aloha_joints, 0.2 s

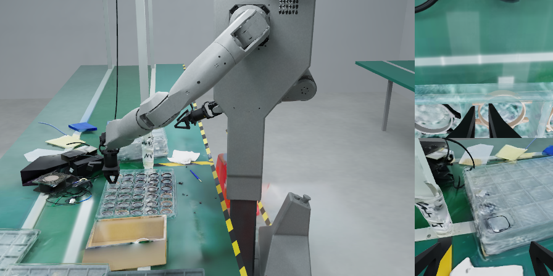R joints 46 -5 -3 122 -6 -9 0, 335 -253 176, 92 0 -40, -1 -100 0, 89. L joints 49 29 -86 -65 130 34 -54, 576 127 12, 0 -1 -100, 14 -99 1, 13. Torso joints -157. Base. Camera 35 1865 875, 7 -94 -34, -100 -7 0
[0.852, 0.500, -1.496, -1.127, 2.267, 0.598, -0.939, 0.14, 0.807, -0.080, -0.048, 2.128, -0.098, -0.165, -0.006, 0.99, -0.157, 0.000, 0.000, 0.000]

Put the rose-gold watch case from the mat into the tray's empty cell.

[0.853, 0.512, -1.498, -1.140, 2.269, 0.597, -0.932, 0.13, 0.807, -0.080, -0.048, 2.128, -0.098, -0.165, -0.006, 0.99, -0.157, 0.000, 0.000, -0.001]
